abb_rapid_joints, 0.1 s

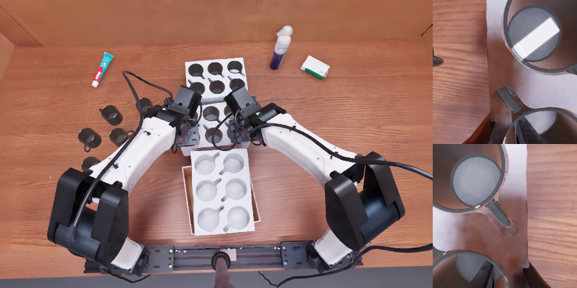R joints 31 107 73 -39 8 24, 359 -62 72, 32 3 -95, 9 -100 0, 17. L joints -23 102 69 -44 -6 -27, 341 126 72, 23 3 -97, 8 -100 -1, 14. Camera 64 30 795, 33 -1 -94, -2 -100 0
T_ROB_R: MoveAbsJ [31.3,106.6,73.3,-39.3,7.7,24.5], vmax, fine, tool0;
T_ROB_R: g_MoveTo 17.4;
T_ROB_L: MoveAbsJ [-22.7,102.5,68.6,-44.5,-6.4,-26.7], vmax, fine, tool0;
T_ROB_L: g_MoveTo 14.4;

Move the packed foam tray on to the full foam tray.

T_ROB_R: MoveAbsJ [31.1,103.0,74.2,-39.7,9.5,24.1], vmax, fine, tool0;
T_ROB_R: g_MoveTo 4.0;
T_ROB_L: MoveAbsJ [-23.0,99.0,70.0,-44.7,-8.2,-26.6], vmax, fine, tool0;
T_ROB_L: g_MoveTo 8.5;
